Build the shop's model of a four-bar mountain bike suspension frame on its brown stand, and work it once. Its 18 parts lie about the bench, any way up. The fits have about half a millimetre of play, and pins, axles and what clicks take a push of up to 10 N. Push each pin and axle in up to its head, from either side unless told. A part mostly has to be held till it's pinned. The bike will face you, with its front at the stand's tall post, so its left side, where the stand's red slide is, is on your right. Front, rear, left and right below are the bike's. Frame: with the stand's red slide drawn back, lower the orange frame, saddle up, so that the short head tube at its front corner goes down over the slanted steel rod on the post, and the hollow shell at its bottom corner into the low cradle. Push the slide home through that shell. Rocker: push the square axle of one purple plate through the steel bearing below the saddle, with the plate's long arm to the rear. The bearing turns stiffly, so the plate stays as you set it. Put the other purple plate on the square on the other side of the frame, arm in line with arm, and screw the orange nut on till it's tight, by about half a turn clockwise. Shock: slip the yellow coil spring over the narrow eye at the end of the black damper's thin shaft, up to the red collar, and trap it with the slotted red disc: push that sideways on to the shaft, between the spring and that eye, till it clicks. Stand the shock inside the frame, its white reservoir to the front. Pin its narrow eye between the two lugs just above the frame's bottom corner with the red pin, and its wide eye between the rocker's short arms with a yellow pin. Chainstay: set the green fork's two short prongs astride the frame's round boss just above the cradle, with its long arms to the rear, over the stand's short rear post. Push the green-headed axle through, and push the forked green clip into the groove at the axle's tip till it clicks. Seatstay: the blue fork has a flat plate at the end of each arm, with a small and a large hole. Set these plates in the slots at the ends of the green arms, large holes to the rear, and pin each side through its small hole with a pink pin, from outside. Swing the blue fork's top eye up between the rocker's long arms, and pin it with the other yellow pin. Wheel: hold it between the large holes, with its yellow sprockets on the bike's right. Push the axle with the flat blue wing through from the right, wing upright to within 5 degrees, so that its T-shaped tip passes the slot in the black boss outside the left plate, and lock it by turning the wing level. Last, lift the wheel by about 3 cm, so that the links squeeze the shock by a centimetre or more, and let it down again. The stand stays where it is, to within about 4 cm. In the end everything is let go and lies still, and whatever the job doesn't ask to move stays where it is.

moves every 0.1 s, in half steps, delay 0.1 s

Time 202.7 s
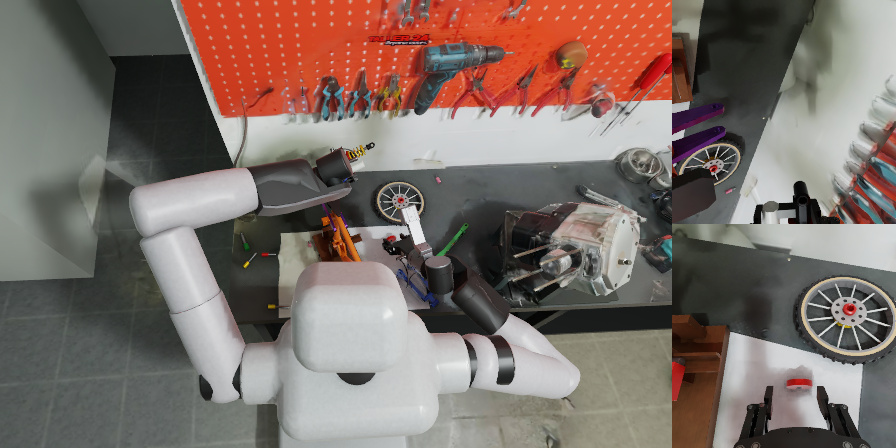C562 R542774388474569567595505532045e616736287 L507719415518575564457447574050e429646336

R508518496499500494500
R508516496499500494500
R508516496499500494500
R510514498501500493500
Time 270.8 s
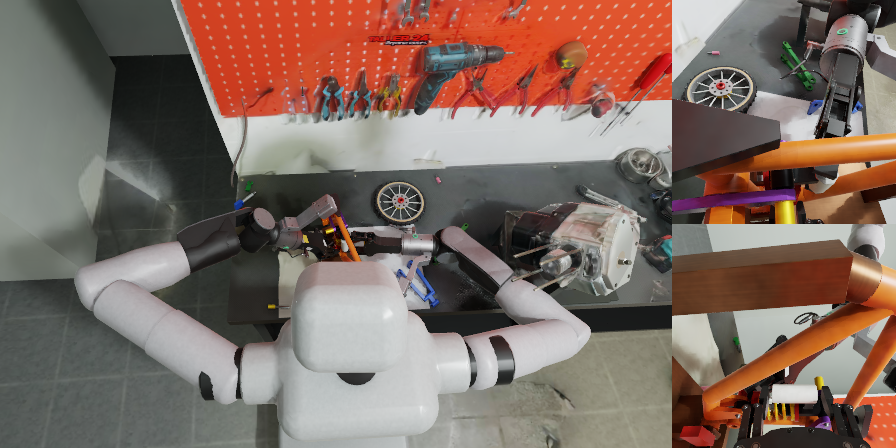C562 R504744370400504508496400509055e622724305 L499759374568572517532492406019e390686319

R564502501497506503500 L453466497502504504500
R564508501 L452464505
R550514508492516506500 L458490520508512509500
R542516512486526514500 L456510534514524517500
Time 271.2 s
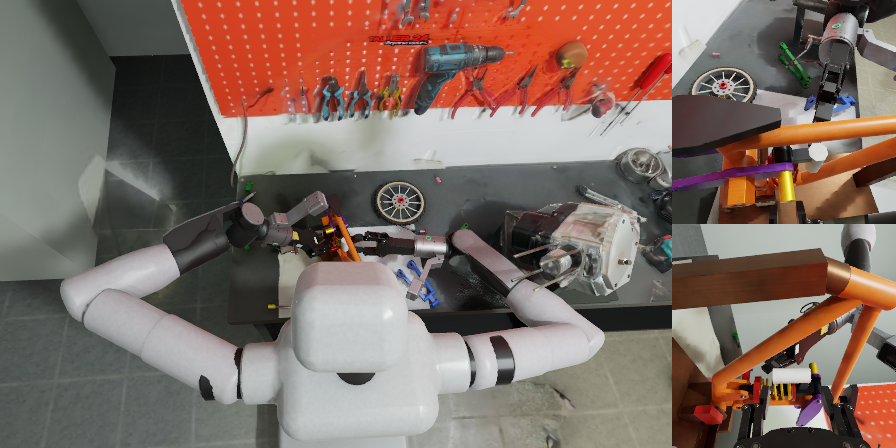C562 R514743371401498515503401511055e625720301 L492754374567573514525495403019e388684315

R539526506482528516500 L454518543516526518500
R539522506480528517500 L456518541516528518500
R539524506480528517500 L454518543516526518500
R539524506483528517500 L454518543516526518500e510502519
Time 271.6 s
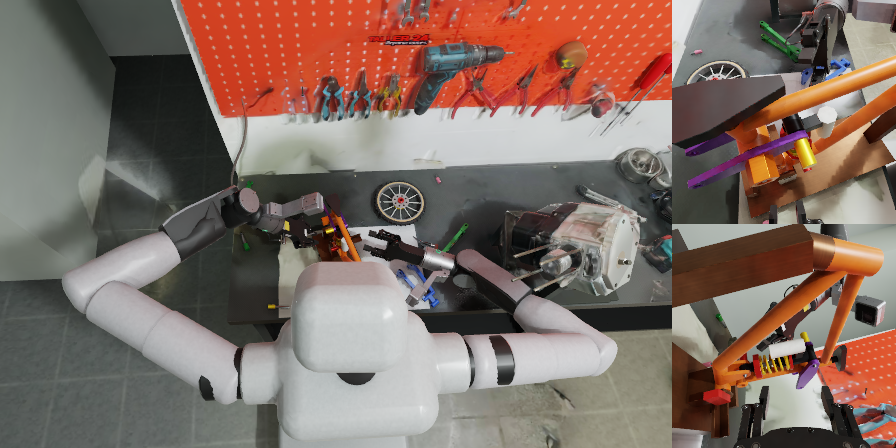C562 R522746373407488536521405522055e627717295 L484757382560580509502510401019e390682319

R537524505483528517500 L454518543516526518500e512504520
R537524505480528517500 L457518542514526517500
R536524504480526517500 L457518542514526517500
R536522504483526517500 L456518544516526518500
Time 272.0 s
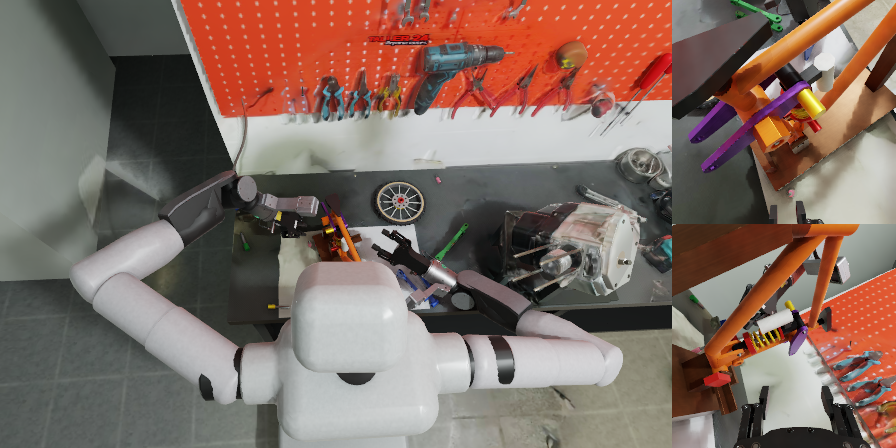C562 R529749375420480556540412527055e628717290 L475760390551586507479521405019e393681323

R536522504482528519500 L454518543516526518506
R533520504482528519500 L456516541516526518506
R533520504482526519467 L456516541516526518500
R535518505482526519467 L456516541516526518500
